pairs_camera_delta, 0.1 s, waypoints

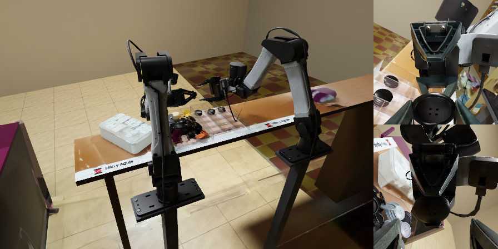R 61 -135 976, -90 24 -36, -22 -97 -9, 58. L 20 -123 962, 90 -24 37, 38 0 -92, 35. Camera 578, 0 -84 -55

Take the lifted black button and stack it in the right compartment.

R: position x=-4 y=+1 z=-2 rotation rx=+0.4 ry=+1.1 rz=-0.2 grip=+1 | L: position x=-1 y=+1 z=+1 rotation rx=+0.2 ry=-0.8 rz=+0.5 grip=-10
